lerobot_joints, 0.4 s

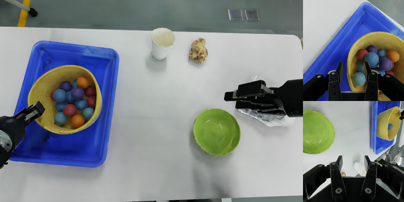R joints 84 -32 -25 103 -12 -1 -12, 317 -43 231, 20 59 -78, 18 77 62, 51. L joints 4 49 -58 -75 -102 13 -3, 318 477 117, 62 0 -78, 41 -85 33, 45. Camera 158 198 714, 30 -8 -95, -1 -100 8
{"right_j1.pos": 84.2, "right_j2.pos": -31.9, "right_j3.pos": -24.9, "right_j4.pos": 103.1, "right_j5.pos": -11.6, "right_j6.pos": -1.2, "right_j7.pos": -12.1, "right_grip.pos": 59, "left_j1.pos": 3.7, "left_j2.pos": 49.2, "left_j3.pos": -57.9, "left_j4.pos": -75.4, "left_j5.pos": -102.3, "left_j6.pos": 12.7, "left_j7.pos": -3.4, "left_grip.pos": 51}

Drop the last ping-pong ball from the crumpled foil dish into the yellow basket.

{"right_j1.pos": 84.2, "right_j2.pos": -31.9, "right_j3.pos": -24.9, "right_j4.pos": 103.1, "right_j5.pos": -11.6, "right_j6.pos": -1.2, "right_j7.pos": -12.1, "right_grip.pos": 59, "left_j1.pos": 18.7, "left_j2.pos": 64.2, "left_j3.pos": -65.5, "left_j4.pos": -89.8, "left_j5.pos": -111.7, "left_j6.pos": 9.2, "left_j7.pos": -2.9, "left_grip.pos": 57}
